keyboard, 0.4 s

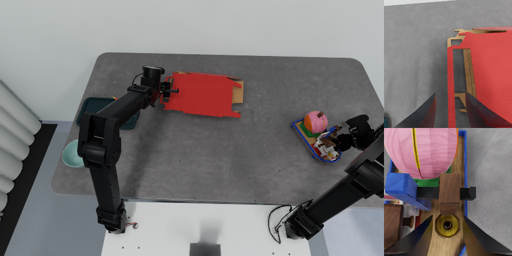R 556 793 441, -21 82 53, 93 0 37, 29. L -136 745 669, 10 65 75, 99 1 -14, 28. Camera 872, -1 85 53, 100 1 0

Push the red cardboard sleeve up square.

R> d5 r27 s18 j1 x2 L> d2 f20 w10 x5
